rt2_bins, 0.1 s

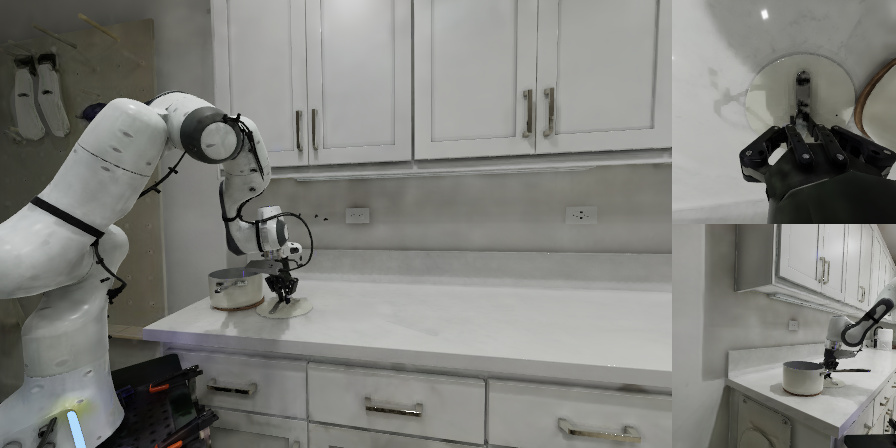R 541 225 30, 17 7 -98, -41 91 -1, 22. Camera 94 -683 356, 60 80 -5, 80 -60 -2

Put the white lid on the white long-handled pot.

0 130 126 137 128 128 128 254
